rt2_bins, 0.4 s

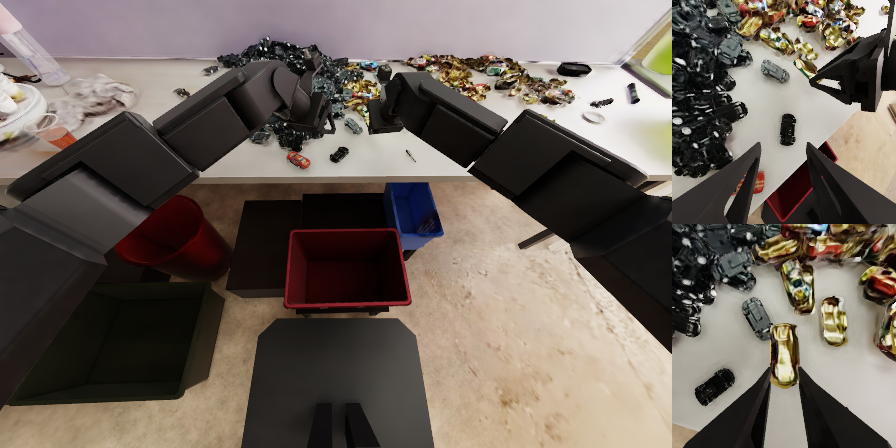R 723 -92 45, 46 18 -87, 24 -97 -7, 30. L 666 49 90, 35 -52 -78, -54 -80 28, 50. Base. Camera 217 27 424, 49 -2 -87, 0 -100 2

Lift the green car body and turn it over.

0 116 137 150 180 136 122 187 127 127 134 79 146 144 123 128 128 128
